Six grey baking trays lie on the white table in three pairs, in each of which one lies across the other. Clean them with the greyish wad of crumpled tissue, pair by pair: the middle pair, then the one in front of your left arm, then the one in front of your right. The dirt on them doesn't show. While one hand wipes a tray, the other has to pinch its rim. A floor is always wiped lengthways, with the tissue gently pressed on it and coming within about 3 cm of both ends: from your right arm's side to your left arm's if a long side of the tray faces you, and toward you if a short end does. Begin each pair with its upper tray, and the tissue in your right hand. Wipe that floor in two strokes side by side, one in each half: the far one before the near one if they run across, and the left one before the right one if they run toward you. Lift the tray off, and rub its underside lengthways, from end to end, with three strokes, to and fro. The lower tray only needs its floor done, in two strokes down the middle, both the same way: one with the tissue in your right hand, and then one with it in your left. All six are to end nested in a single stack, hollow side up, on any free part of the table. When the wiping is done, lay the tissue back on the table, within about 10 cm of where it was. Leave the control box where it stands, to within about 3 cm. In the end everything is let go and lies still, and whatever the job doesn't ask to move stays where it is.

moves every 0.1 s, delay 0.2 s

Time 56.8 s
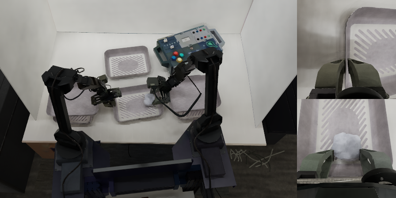C559 R500799429441580488516498401050 L453800420528596500405527483004

R504507494 L502502496
R501506495 L501501497
R487505492 L502501497
R472504490 L501501497
R474504490 L502501497
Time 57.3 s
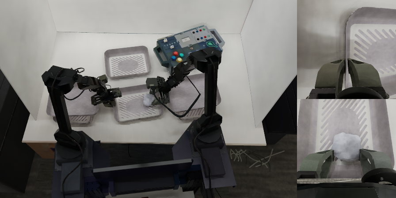C559 R499800429441580489516498401050 L453800420528596500405527483004

R471504491 L502501497
R468506492 L501501497
R462506492 L501502496
R459506490 L502501497
R459506490 L502501497
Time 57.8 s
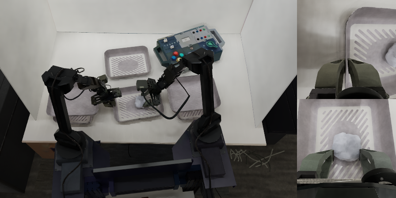C559 R486801426442581488516497401050 L453800420528596500405527483004

R460505490 L501501497
R461504488 L501501497
R461504488 L502501497
R471505490 L501501497
R480506492500498498490 L501501497
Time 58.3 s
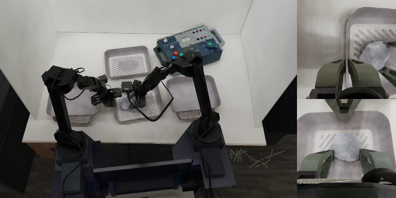C559 R468801423442581488516497401050 L453800420528596500405527483004

R486505495 L501501497
R491504496 L501501497
R492500496 L501502496
R497490495 L503501496
R500481496 L503502496
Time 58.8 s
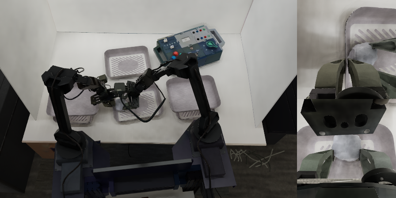C559 R462801422443581488516496401050 L452800420527596500405527484004

R511473499 L503502496
R523470502 L503501496
R519480503 L503501496
R511492503 L503501497
R505501501 L502501497
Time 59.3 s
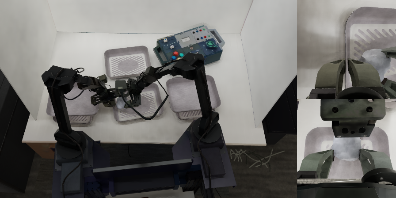C559 R465794422444582487518497402050 L453800420528596500405527483004

R503503499 L501501498
R500500500 L501501498
R500500500 L501501497
L501501498
L501501499
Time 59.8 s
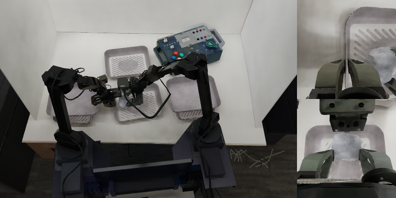C559 R467793422444582487518497402050 L453800420528596500405527483004

L500501498
L501502497
L501501498
L501501498
L500501498
